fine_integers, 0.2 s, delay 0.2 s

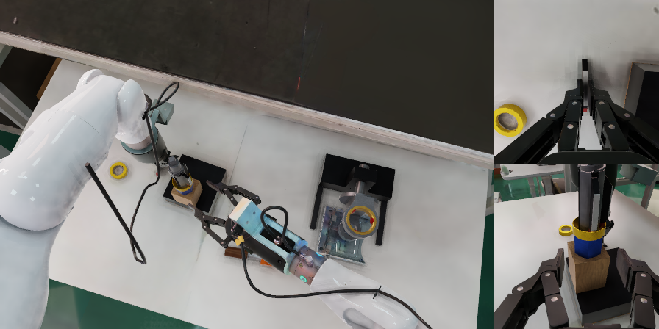R 436 142 135, 41 87 -27, 91 -42 1, 56. L 529 283 17, 14 7 -99, -7 -99 -8, 6. Camera 232 5 931, 34 7 -94, 20 -98 0
43635,14230,13527,-17579,-11326,-13414,5563,52947,28338,1735,-30569,1216,-2074,586

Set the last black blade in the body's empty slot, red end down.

43647,14227,13535,-17582,-11315,-13409,5606,52633,28408,3379,-30686,1152,-2052,0
